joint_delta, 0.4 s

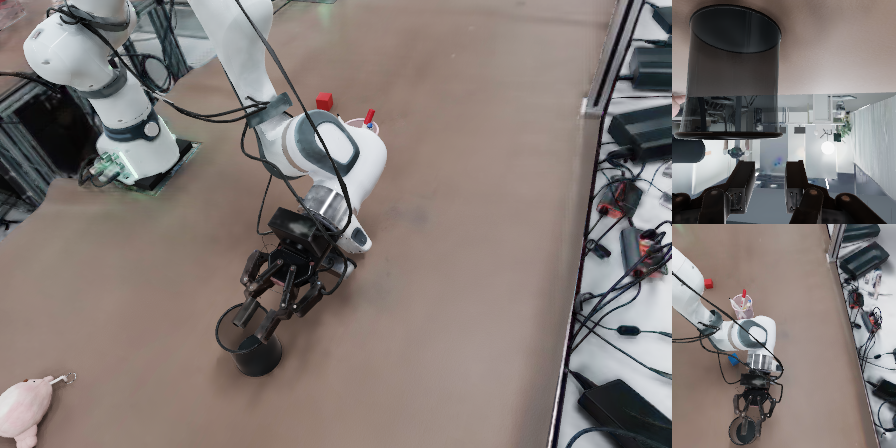R joints 5 42 -17 -105 -74 109 -37, 553 -360 132, -16 -96 -24, 99 -16 -2, 26. Camera 878 -596 738, -35 57 -74, 91 41 -12

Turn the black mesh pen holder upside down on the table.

R495555502543509500518499
